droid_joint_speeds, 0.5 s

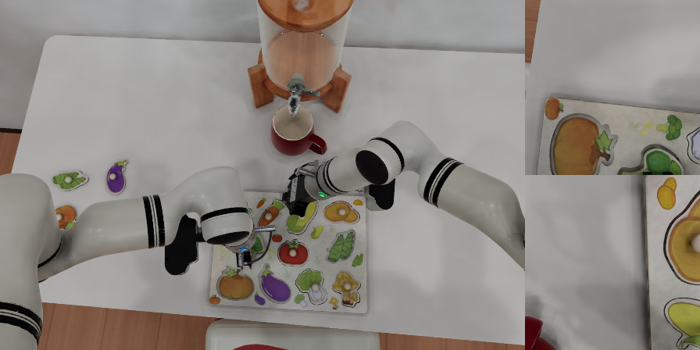R joints 60 109 -145 -48 86 45 135, 351 11 16, 5 39 -92, -99 13 0, 0. L joints -59 -103 153 81 -61 -70 -172, 255 93 26, 0 0 -100, 100 7 0, 12. Camera 156 18 836, 28 5 -96, 0 -100 -5

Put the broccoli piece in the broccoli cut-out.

[-0.01, -0.02, -0.02, -0.04, -0.01, -0.01, 0.03, 1.00, 0.01, -0.02, 0.01, -0.03, 0.02, 0.02, 0.01, 0.54]
